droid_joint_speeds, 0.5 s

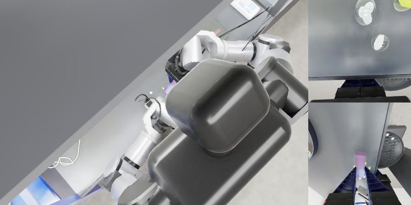R joints -19 -41 31 -122 -47 93 51, 246 -147 52, 0 13 -99, -100 1 0, 25. L joints -30 11 -69 -95 23 92 12, 150 -17 -53, 0 0 -100, 0 -100 0, 2. Camera 75 129 1209, 14 -14 -98, -69 -73 0

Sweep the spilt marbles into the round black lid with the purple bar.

[-0.39, 0.18, 0.09, 0.52, -0.05, -0.06, -0.11, 1.00, -0.09, 0.08, -0.10, -0.04, 0.10, -0.05, -0.10, 1.00]
